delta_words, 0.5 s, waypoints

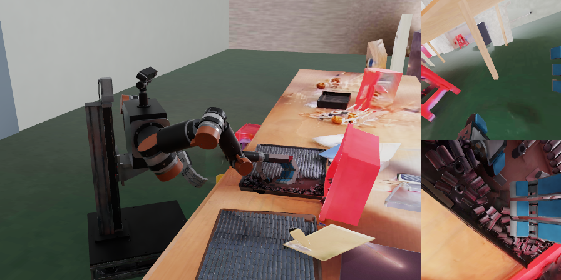R 301 829 1690, -1 96 -28, -99 2 11, 22, tips -99 -68 134, -92 -100 129, -67 -118 126, -42 -133 122. L -102 1155 2517, 76 38 53, 55 7 -83, 144, tips -104 36 147, -157 204 127, -126 221 126, -95 234 127. Base. Head -33 30. Camera 854, 0 34 94, 100 0 0

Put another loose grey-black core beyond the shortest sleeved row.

R right 1 down 10 tipnear 1 close 9t500499499i503505496m506510492r506510491 L right 0 close 1t500500500i500501500m500500500 B500500500
